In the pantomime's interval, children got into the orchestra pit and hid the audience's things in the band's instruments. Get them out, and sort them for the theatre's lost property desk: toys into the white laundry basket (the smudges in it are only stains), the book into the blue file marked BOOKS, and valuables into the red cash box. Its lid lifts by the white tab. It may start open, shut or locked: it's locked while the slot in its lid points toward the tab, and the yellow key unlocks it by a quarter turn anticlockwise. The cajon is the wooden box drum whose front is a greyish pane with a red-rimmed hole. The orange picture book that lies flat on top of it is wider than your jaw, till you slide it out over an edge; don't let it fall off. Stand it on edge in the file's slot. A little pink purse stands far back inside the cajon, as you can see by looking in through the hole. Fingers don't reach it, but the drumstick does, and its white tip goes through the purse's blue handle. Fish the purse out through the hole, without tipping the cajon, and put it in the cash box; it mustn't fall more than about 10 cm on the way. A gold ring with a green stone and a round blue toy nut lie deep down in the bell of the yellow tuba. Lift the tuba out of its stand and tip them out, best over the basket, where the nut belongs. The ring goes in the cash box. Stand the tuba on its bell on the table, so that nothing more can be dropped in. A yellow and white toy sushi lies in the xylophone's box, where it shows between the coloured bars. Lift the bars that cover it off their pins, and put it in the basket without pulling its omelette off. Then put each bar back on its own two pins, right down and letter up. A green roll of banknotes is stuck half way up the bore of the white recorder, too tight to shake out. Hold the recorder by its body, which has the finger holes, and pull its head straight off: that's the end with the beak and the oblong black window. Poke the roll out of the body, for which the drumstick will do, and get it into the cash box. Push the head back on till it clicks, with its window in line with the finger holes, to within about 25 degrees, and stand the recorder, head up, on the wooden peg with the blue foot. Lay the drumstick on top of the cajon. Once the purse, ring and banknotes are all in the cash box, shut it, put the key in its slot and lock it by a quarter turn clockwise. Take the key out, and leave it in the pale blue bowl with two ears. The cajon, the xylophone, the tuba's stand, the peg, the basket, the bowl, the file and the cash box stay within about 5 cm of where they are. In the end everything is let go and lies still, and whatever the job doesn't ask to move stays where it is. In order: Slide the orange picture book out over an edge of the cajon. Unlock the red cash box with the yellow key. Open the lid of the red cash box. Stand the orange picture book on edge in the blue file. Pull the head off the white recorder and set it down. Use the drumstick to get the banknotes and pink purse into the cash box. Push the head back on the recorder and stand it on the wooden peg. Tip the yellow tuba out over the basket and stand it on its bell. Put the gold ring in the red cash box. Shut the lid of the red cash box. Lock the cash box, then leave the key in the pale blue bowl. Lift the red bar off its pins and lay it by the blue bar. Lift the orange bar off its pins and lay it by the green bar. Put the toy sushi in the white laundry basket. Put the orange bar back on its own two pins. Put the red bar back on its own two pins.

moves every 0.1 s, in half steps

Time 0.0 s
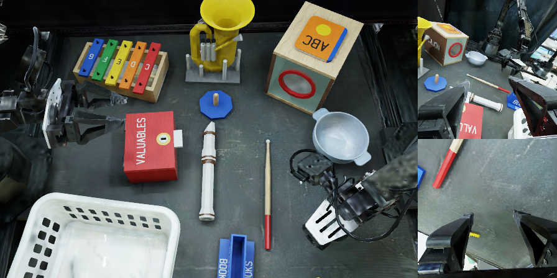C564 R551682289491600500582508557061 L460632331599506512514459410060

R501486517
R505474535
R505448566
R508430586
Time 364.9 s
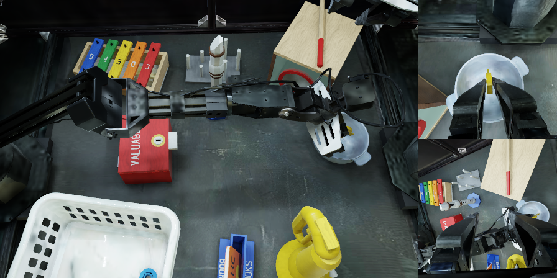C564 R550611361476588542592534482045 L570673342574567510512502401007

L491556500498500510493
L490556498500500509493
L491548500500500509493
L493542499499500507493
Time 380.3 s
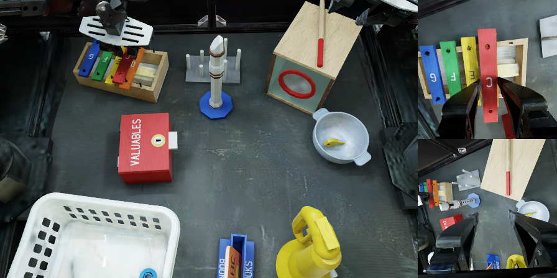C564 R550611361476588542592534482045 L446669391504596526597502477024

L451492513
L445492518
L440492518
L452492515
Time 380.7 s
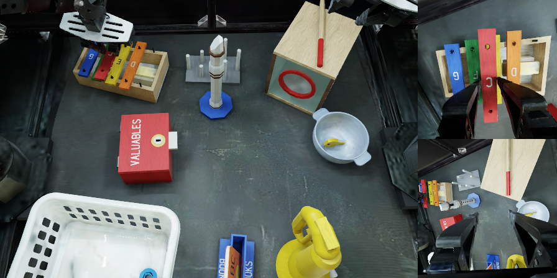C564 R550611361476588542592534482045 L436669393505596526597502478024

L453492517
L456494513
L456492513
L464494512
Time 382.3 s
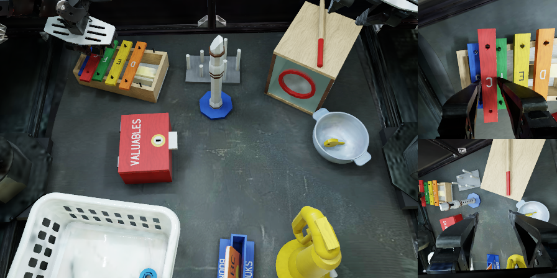C564 R550611361476588542592534482045 L427674396506596527597501477024

hold
hold
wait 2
L498500501500500500514
L498500501500500500508
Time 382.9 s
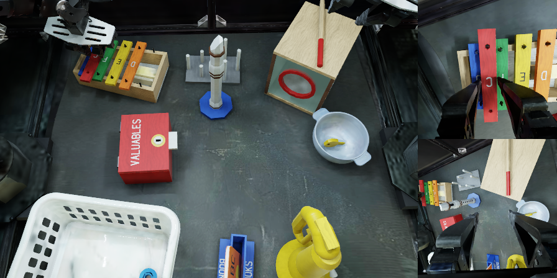C564 R550611361476588542592534482045 L427674396505596527598501478028

L500500500500500500506
hold
hold
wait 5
L505486506502500499500
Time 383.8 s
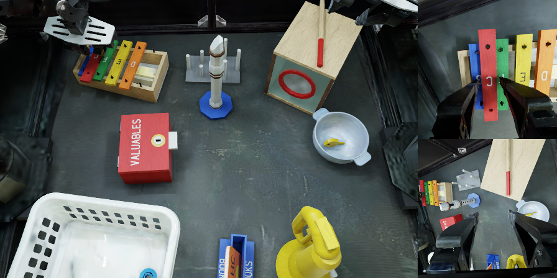C564 R550611361476588542592534482045 L426674396505596527598501478031

L509472511505500496500
L512466512505500496500
L509464511505500496500
L526464499502500499500
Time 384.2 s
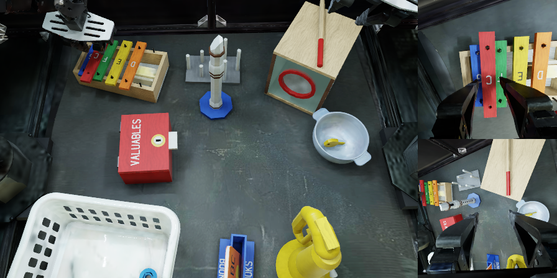C564 R550611361476588542592534482045 L427671396505596527598501479031

L542460490500502500500
L564470482
L573482483500504500500
L569494487
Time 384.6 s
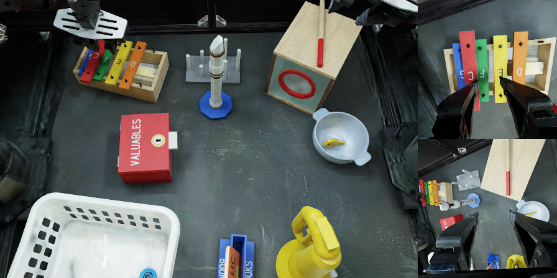C564 R550611361476588542592534482045 L436668393504597526598501479031

L543496494
L536494497
L537492499
L540492497
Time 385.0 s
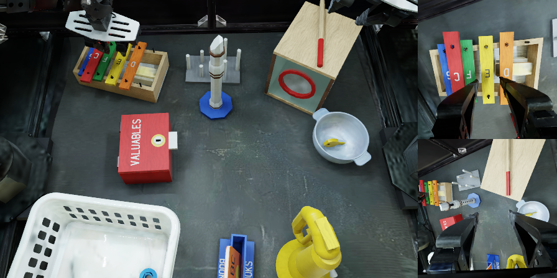C564 R550611361476588542592534482045 L441668392504597525598501479031

L535494495
L530494498
L526492499
L526492499
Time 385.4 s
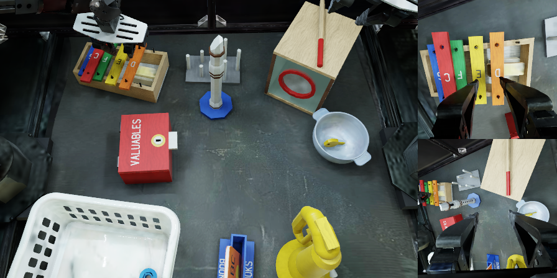C564 R550611361476588542592534482045 L445668391504597525598502479031

L527492501
L526492499
L520490500
L513492501
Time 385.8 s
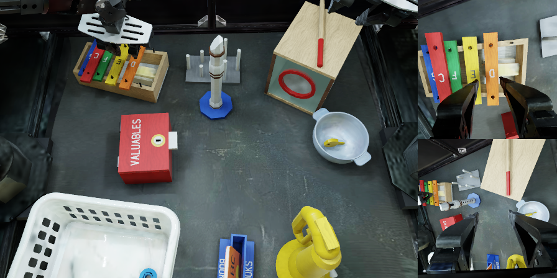C564 R550611361476588542592534482045 L447668391504597525598502478031

L510492502
L511492504
L511490504
L510492502
L507494501
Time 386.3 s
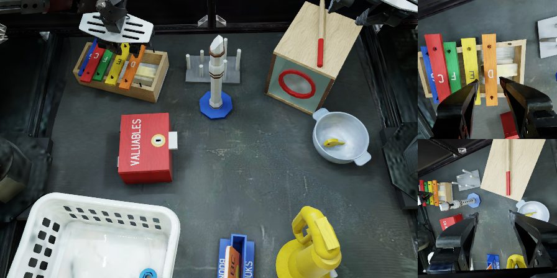C564 R550611361476588542592534482045 L448668391504597526598501478031

L504496500
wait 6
L501504502
L500510500
L501518502
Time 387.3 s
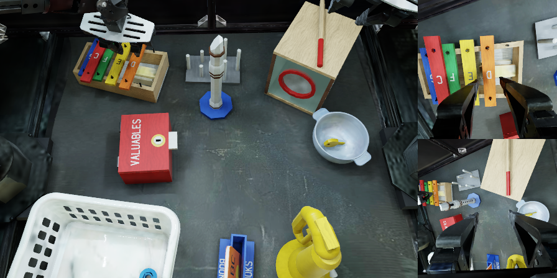C564 R550611361476588542592534482045 L449668391505596527598501478031

L499524498
L497526497
L495528494
L495528494
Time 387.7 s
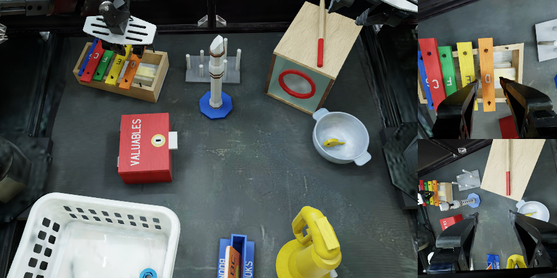C564 R550611361476588542592534482045 L450670392506596527598500478031

L493530494
L492526492
L492520492
L492516492
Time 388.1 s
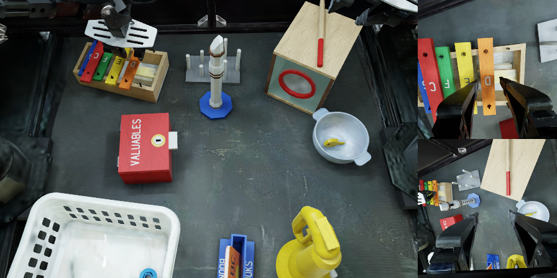C564 R550611361476588542592534482045 L450672392506596527598500478031

L492514492
L492512492
L492512492
L493508494
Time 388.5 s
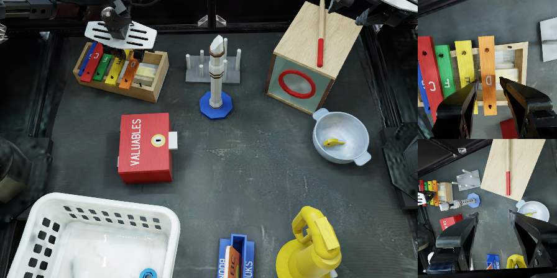C564 R550611361476588542592534482045 L449673392505596527598501478031

L497504497
L499504498
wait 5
L501500497
L499502498
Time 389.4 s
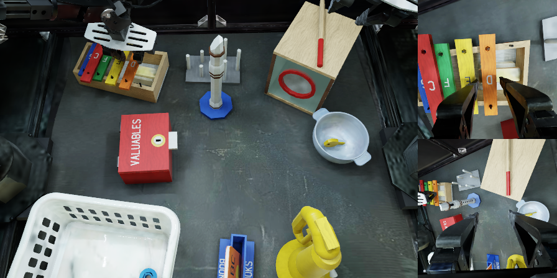C564 R550611361476588542592534482045 L449674391505596526598501478031

L500506500
L500508500
L500510500
L499512498
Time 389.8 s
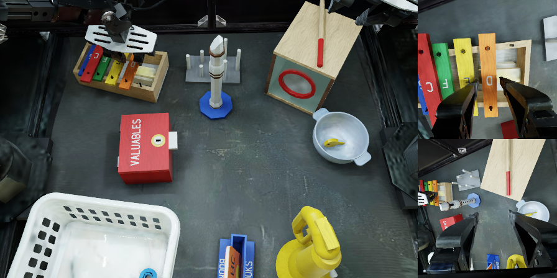C564 R550611361476588542592534482045 L449675391505596526598501478031

L500512500
L499510498
hold
hold
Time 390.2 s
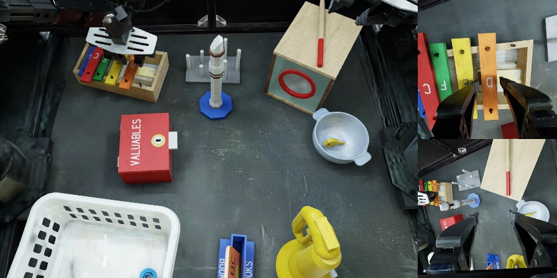C564 R550611361476588542592534482045 L449677391505596526598501478031

hold
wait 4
L500498500500500500468
L500500500500500500468
L501500502500500500477
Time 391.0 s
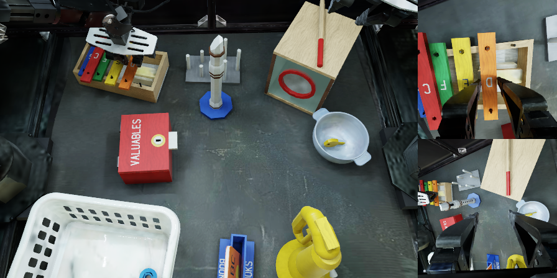C564 R550611361476588542592534482045 L449677391505596526598501478023

L501500502500500500477
L501500502500500500477
L501498502
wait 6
L505482506503500497490
L511466510504500494490
L511456510504500494490
L508450508505500496490
L502450504
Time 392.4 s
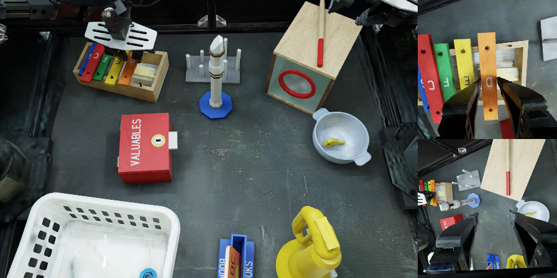C564 R550611361476588542592534482045 L449673391505596526598501478023

L495452502502500499490
L469468505
L450480511500502500490
L457492511
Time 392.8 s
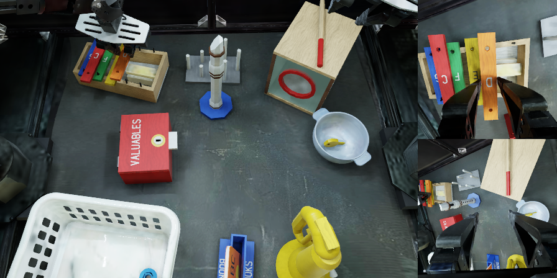C564 R550611361476588542592534482045 L445668392505596526597501477023

L454496510
L456496509
L454496510
L465496509
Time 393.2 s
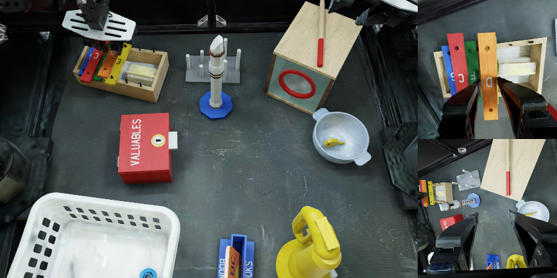C564 R550611361476588542592534482045 L438668393505597526597501477023

L482506504
L492516501
L496518500
L496520500
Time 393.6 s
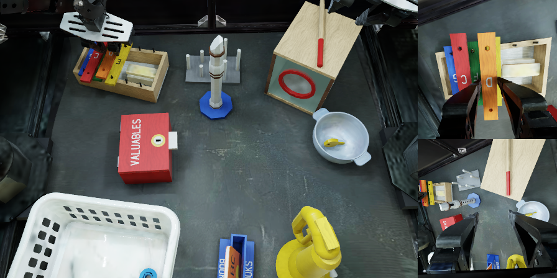C564 R550611361476588542592534482045 L437670394506596526597501477023

L494516501
L493516499
L493518499
L493522499
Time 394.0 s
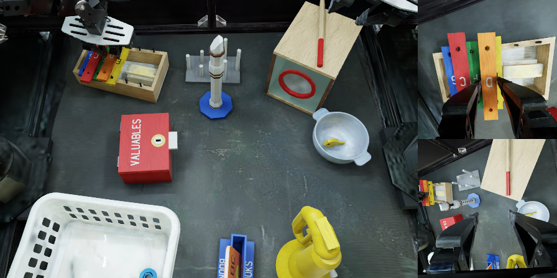C564 R550611361476588542592534482045 L437672394506596526597501477023

L494516501
L494510501
L494506501
L493506499
L493508499
L493506499
L493508499
L493506499
L493506499
L493506499498498501514
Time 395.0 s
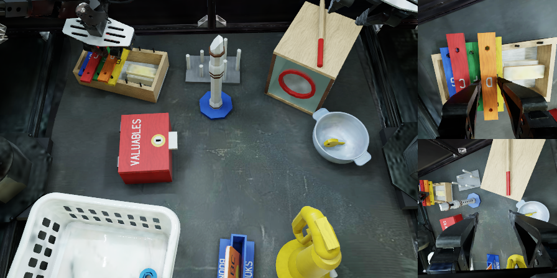C564 R550611361476588542592534482045 L437673394506596527597501476024

L495506498499498503508
L495506498499498503506
hold
hold
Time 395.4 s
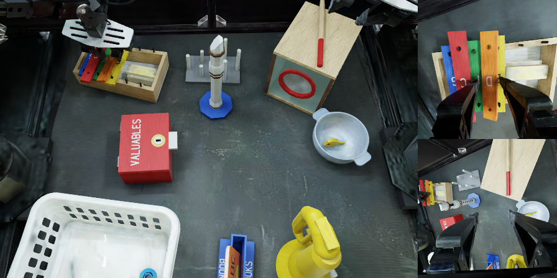C564 R550611361476588542592534482045 L436674394505596526597501477031

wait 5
L500498500
hold
L498492501501500497500
L497488503
L495494502
L492502501
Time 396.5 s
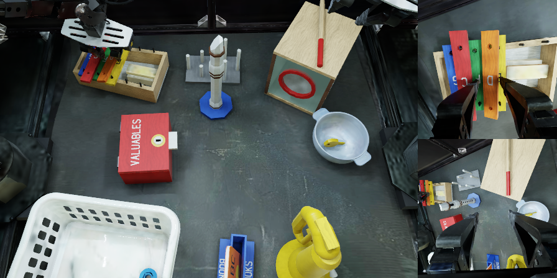C564 R550611361476588542592534482045 L436674394505596526597501478031

L495502502
L495498504
L497496503
L496496502
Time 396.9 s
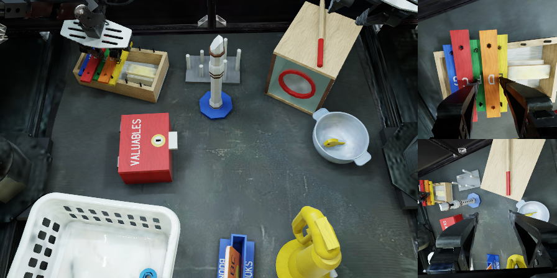C564 R550611361476588542592534482045 L435674394505596526597501478031

L496498502
L497496503
L499496503
hold
hold
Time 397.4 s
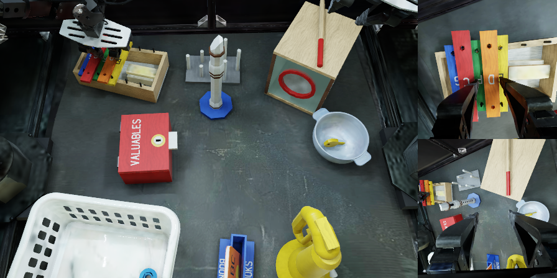C564 R550611361476588542592534482045 L435674394505596527597501478031

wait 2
L504492505
L509484509502500499500
L509478509
L509474509
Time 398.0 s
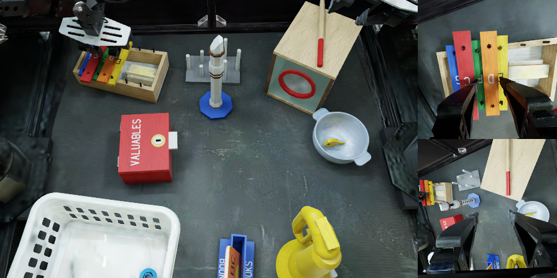C564 R550611361476588542592534482045 L435673394505596526597501478031

L508464503501510502500
L510452502500518504500
L517464499496530506506
L523480498497536508506
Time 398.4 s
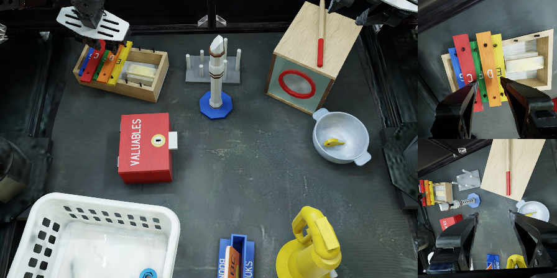C564 R550611361476588542592534482045 L436667394504597524594504465035

L528492499497540508509
L531496497495542509506
L532496494494542507505
L532494494494542507500
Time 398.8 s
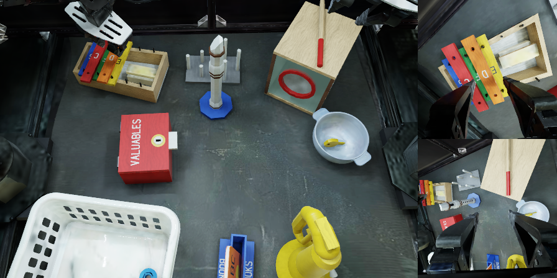C564 R550611361476588542592534482045 L439666393505598520581508442043

L532496494494542507500
L533496496496542506500
L532496494496542506500
L531496495496542506500
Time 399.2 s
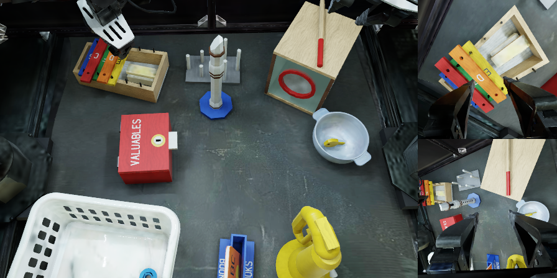C564 R550611361476588542592534482045 L443666393505599516562509422043

L531498495494542507500
L533496496496542506500
L532498494496542506500
L532496494495544504500
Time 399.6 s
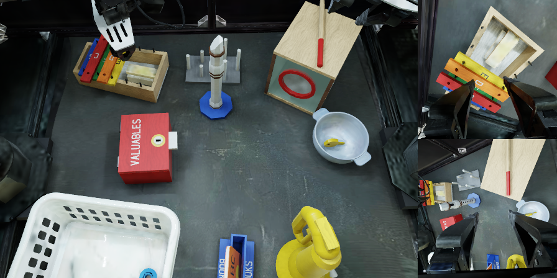C564 R550611361476588542592534482045 L446666392504599512539509408043

L531496495494542505500
L531496495494542505500
L530496493495542504500
L529498491495542502500
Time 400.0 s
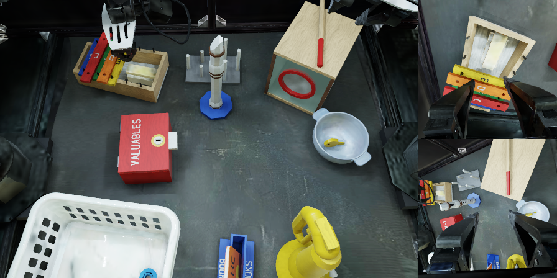C564 R550611361476588542592534482045 L449666391503600507513507401043

L530498493495542502500
L530498493495542502500
L527498492493542503500
L527498492493544503500
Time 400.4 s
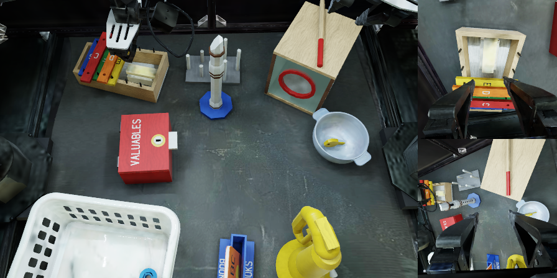C564 R550611361476588542592534482045 L452666390502600503486503401043

L522506495496528502500
L517516494498512501500
L514518498
L512518497
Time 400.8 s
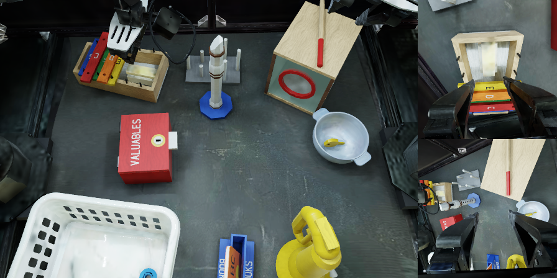C564 R550611361476588542592534482045 L454668390501600502478502402043

L509518496
L508522492
L508524492
L506520493
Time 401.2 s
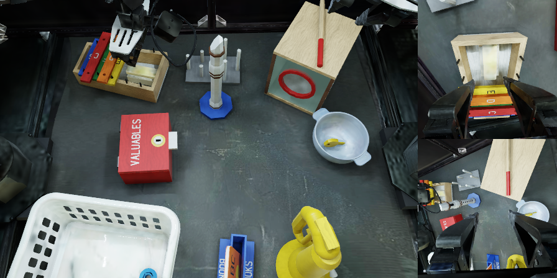C564 R550611361476588542592534482045 L454671391501600502478502402043

L507512490
L506508493
L508506492
L506506493
